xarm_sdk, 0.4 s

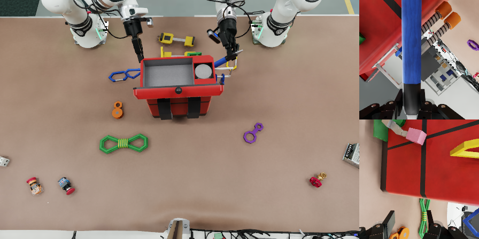R 278 -166 203, 79 22 -58, 58 8 81, 54. L 289 237 256, 100 5 -3, -6 68 -73, 29. Camera 863 31 1039, -33 -2 -94, -1 100 -2
right.set_servo_cartesian([278.3, -165.6, 203.1, 125.3, -3.6, 102.8])
right.set_gripper_position(507)
left.set_servo_cartesian([289.5, 236.6, 255.5, -92.4, 43.2, -88.7])
left.set_gripper_position(272)

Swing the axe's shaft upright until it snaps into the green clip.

right.set_servo_cartesian([279.8, -162.5, 202.4, 124.8, -4.0, 103.3])
right.set_gripper_position(509)
left.set_servo_cartesian([295.2, 183.2, 303.2, -92.2, 60.6, -88.2])
left.set_gripper_position(2)
